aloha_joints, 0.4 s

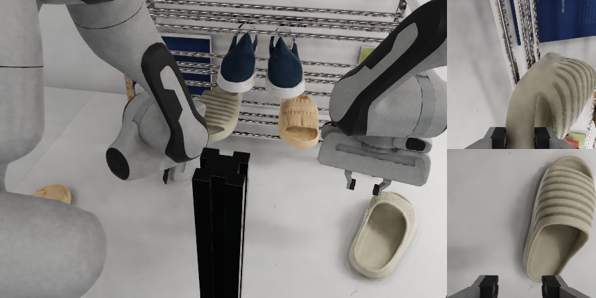R joints 14 0 2 -152 8 140 66, 367 -186 147, -20 3 -98, -20 -98 1, 36. L joints -2 27 -5 -138 -157 126 132, 543 183 91, 84 -42 -35, 30 -17 94, 22. Camera -225 4 704, 76 12 -64, 16 -99 0
[-0.043, 0.464, -0.082, -2.411, -2.747, 2.192, 2.304, 0.29, 0.251, -0.008, 0.028, -2.650, 0.137, 2.449, 1.151, 0.46]

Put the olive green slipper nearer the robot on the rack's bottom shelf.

[-0.048, 0.494, -0.084, -2.377, -2.764, 2.203, 2.314, 0.00, 0.229, 0.045, 0.010, -2.735, 0.216, 2.626, 1.254, 0.47]
